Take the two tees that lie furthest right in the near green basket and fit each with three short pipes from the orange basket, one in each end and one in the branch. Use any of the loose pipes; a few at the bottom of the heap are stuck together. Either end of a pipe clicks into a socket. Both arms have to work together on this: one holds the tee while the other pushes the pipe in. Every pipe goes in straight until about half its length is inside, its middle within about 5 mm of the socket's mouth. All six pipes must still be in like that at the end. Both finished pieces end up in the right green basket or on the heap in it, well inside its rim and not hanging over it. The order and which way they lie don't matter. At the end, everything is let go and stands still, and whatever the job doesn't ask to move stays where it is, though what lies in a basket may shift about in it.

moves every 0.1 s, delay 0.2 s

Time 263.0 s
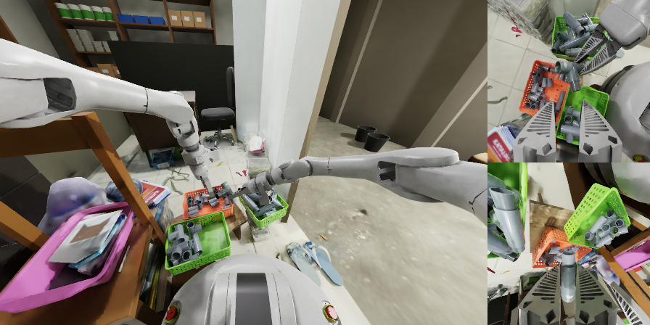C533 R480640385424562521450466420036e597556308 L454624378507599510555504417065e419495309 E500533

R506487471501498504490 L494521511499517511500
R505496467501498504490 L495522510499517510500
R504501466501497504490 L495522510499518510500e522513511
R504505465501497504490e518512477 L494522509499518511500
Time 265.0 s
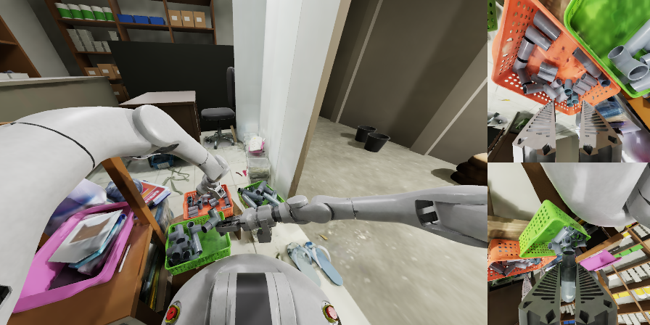C533 R471642343411543510471460413036e611568290 L432660402454583532448504415065e456523322 E500533

L497512502499503501500
L498510501
L499510500
L499509501499502500500
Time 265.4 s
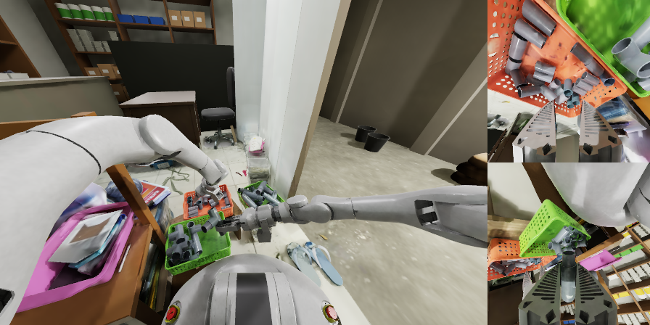C533 R471642343411543510471460413036e611568290 L429664403454582533445502416065e457528322 E500533

L498509501499503501500
L499509501
L500508499e495507501
L501505499e494504501
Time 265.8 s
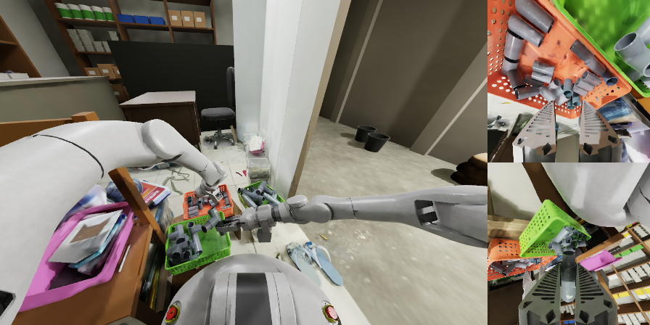C533 R471642343411544510471460413036e611568290 L428665404453582533444502417065e457530322 E500533

L498505496
L498504497
L499503498
L500502498
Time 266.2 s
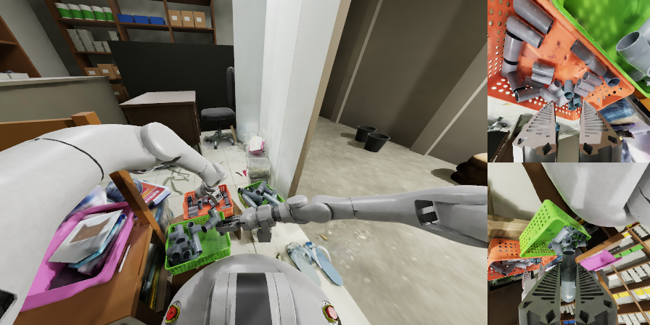C533 R471642343411544510471460413036e611568290 L429667405454582534443501418065e456532322 E500533

hold
hold
L500504499500501500478
L500506499500501499478
L500508499500501499490
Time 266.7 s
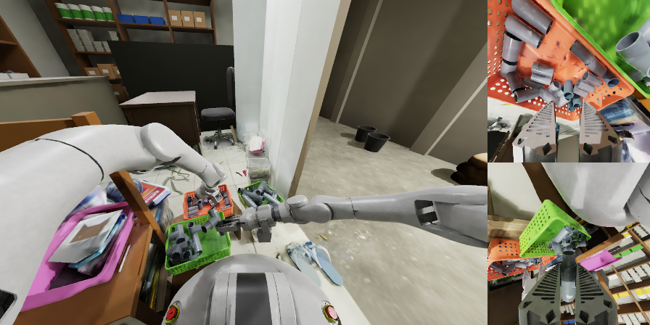C533 R471642343411544510471460413036e611568290 L428667405454582534443501418059e456532322 E500533

L500508499
L501508500
L501507501501501499500
L502508500
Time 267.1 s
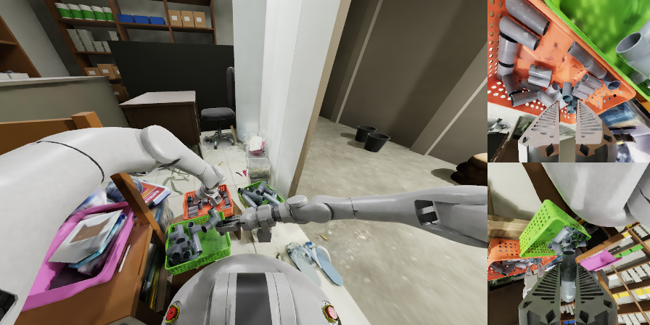C533 R471642343411544510471460413036e611568290 L428670404454582534442501418041e455533322 E500533

L501508499500502499500
L501508500
L501507500
L500507501
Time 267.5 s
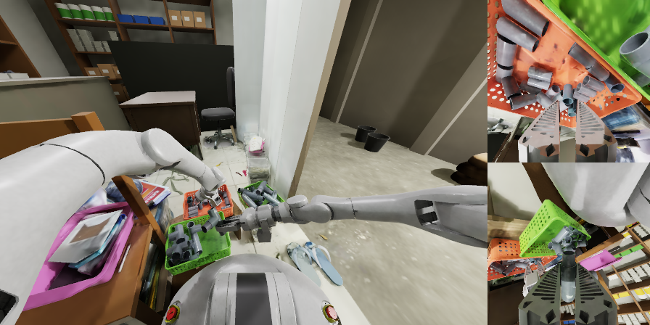C533 R471642343411544510471460413036e611568290 L428672404456582535441503419041e455535322 E500533

L500507502500501499500e495505500
L500507503e495505500
L497508501
L497508501
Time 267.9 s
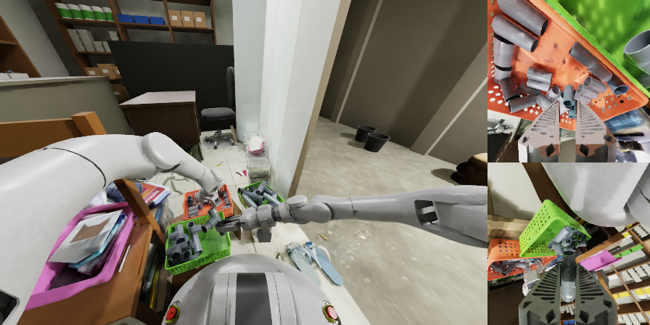C533 R471642343411544510471460413036e611568290 L428674405456583536440504420041e454537322 E500533

L499508501500501499500
L499507501
L499507502
L499507502
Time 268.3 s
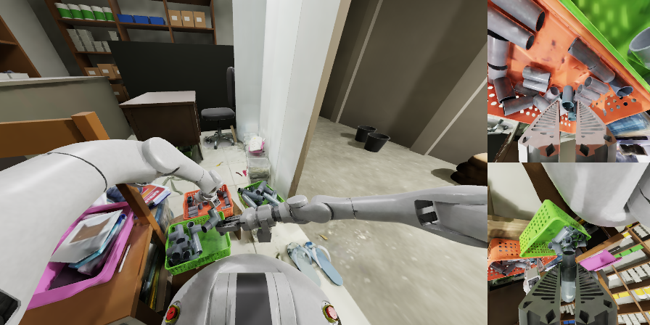C533 R471642343411544510471460413036e611568290 L426677406457583536441504420041e453540322 E500533

L500507502
L501505501
L503503501
L504501501
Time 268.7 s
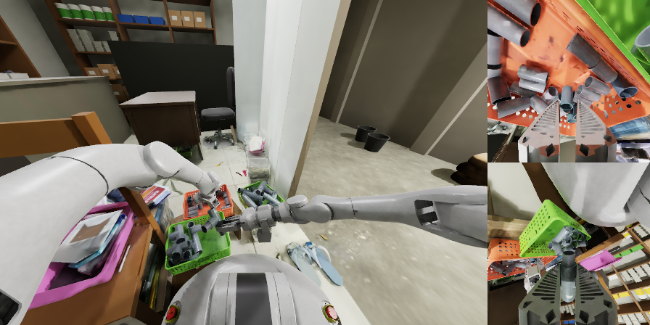C533 R471642344411544510471460413036e611568290 L425679406457583536441504419041e453542321 E500533

L504501501
L503501501
L503501501
L502501501
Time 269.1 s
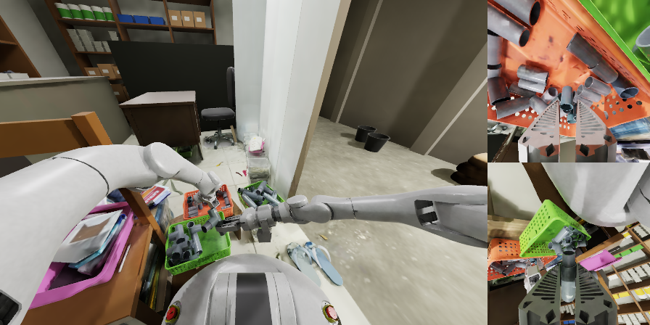C533 R471642344411544510471460413036e611568290 L425679406457583536441504420041e453542321 E500533

hold
hold
hold
hold
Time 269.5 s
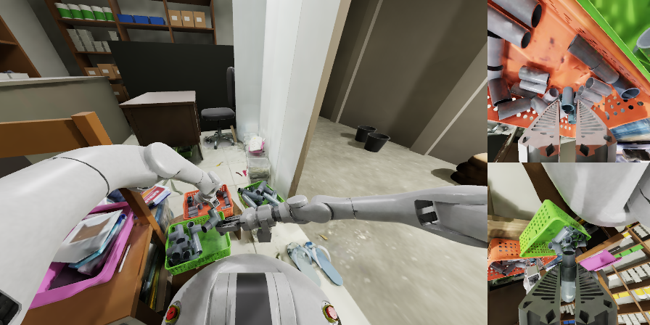C533 R471642344411544510471460413036e611568290 L425679406457583536440504420041e453543321 E500533

L500500500500500500460
L500500500500500500460
L500500500500500500472
L500500500500500500472
L502491499500500500472
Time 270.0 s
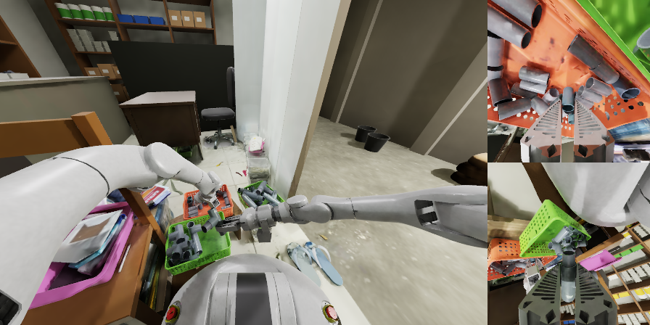C533 R471642344411544510471460413036e611568290 L425679407457583536440504420029e453543321 E500533

L504482498
L503471497500500499490
L502465495500499497490
L505457489498498493490
L508452484497499490490
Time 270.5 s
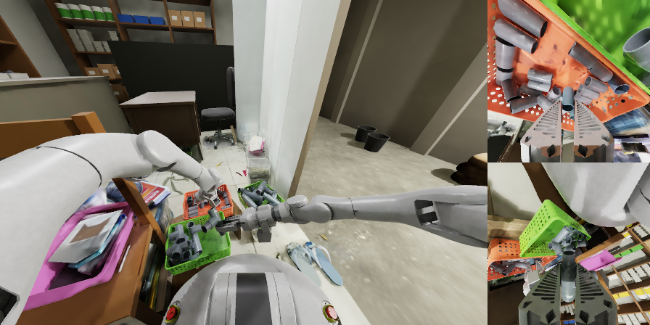C533 R471642344411544510471460413036e611568290 L428674405459584536438504421029e452536322 E500533

L512450479496500487490
L515452474495499485490
L516454471494499484490e448452477
L517455470494500483490e446460473
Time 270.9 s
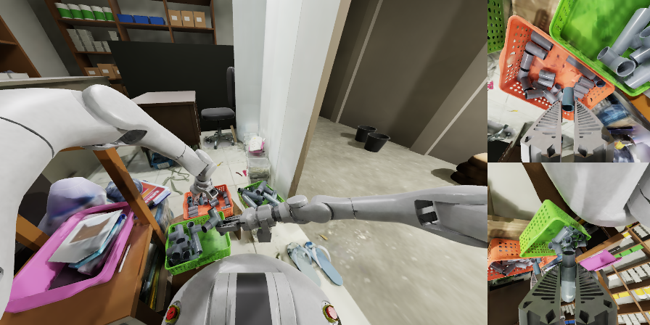C533 R471642343411544510471460413036e611568290 L432658398469590532439507421029e441514321 E500533

L514457468493500483490
L515457468493500483490
L516457467493499483490
L517457467494499483490
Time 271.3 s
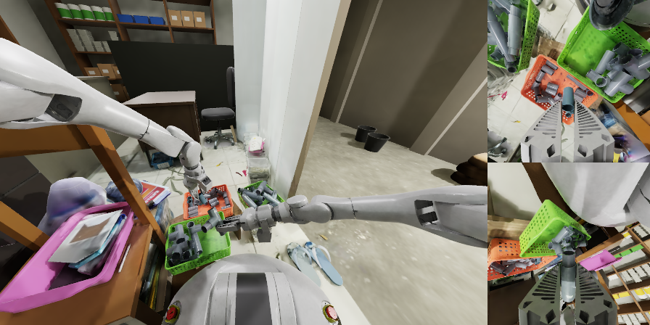C533 R471642343411544510471460413036e611568290 L440639384493597523441515421029e420496310 E500533

L518457467495500484490
L518458467495500485490
L516473475496500490490e474500475
L512488483498500495490e483504486
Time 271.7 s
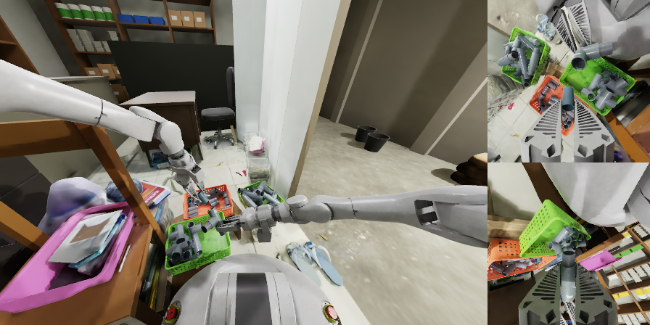C533 R471642343411544510471460413036e611568290 L447624371515598514445520419029e406490297 E500533

L508498486498499497490
L504499489
L503499492499499499490
L503499492
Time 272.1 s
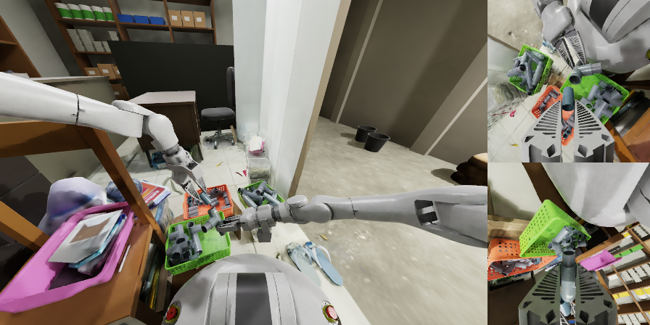C533 R471642343411544510471460413036e611568290 L452618364523597511446522419029e399490291 E500533

L503499493499499498490
L503499493
L503499493
L503499494499499499490
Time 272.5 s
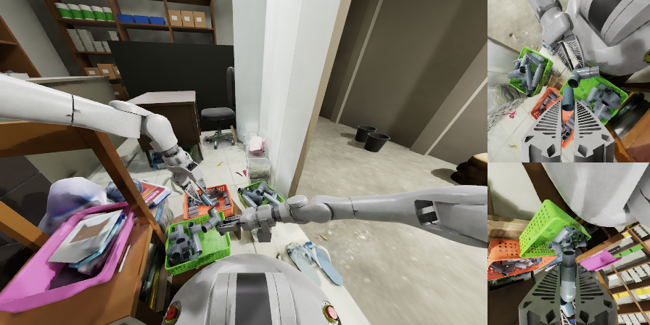C533 R471642343411544510471460413036e611568290 L453618362524597511446522419029e398489290 E500533

L501500497
hold
hold
hold
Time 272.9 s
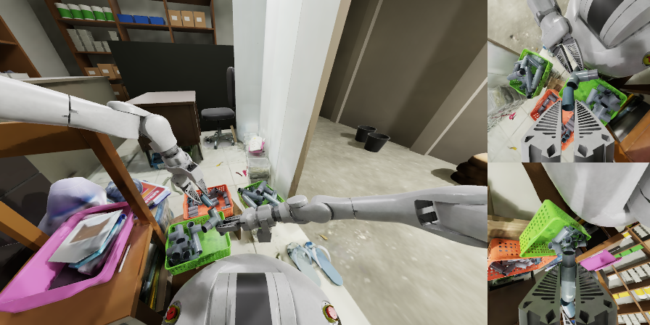C533 R471642343411544510471460413036e611568290 L454618360525596511446523419029e397490289 E500533

hold
hold
L502502497
L503503494501499499490
L504504493
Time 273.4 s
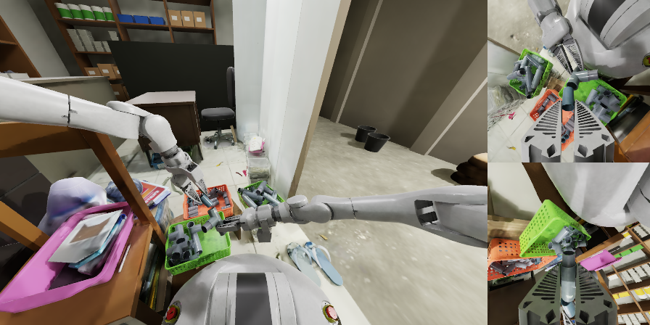C533 R471642343411544510471460413036e611568290 L454618360525596510447522418029e397490288 E500533

L503504496
L502505497
L499504497500502502490
L497503496498505503490
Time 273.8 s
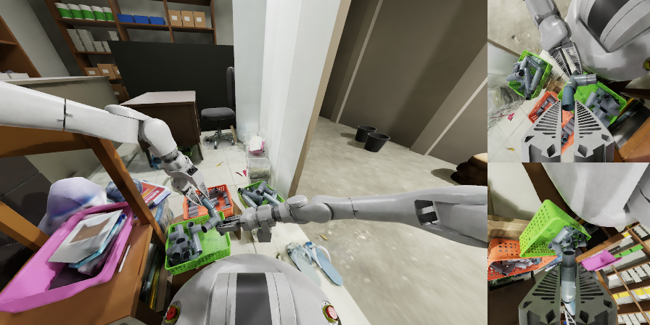C533 R471642343411544510471460413036e611568290 L455620357526596511448523418029e396490287 E500533

L499502498494509506490
L502502500492512509490
L505505500490513510490
L506507500490513510490
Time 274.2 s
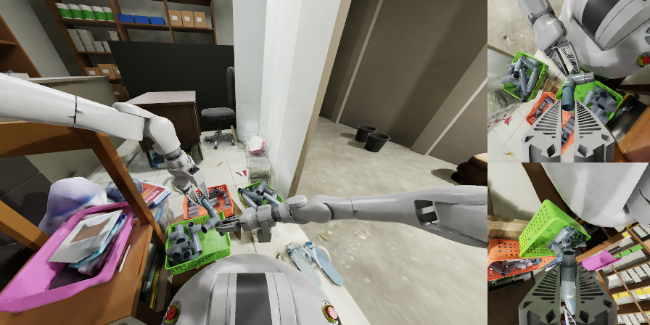C533 R471642343411544510471460413036e611568290 L455620357523597507443519420029e399489290 E500533

L507509498492510507490
L508509497495507505490
L507507497497504503490
L506506496498502501490
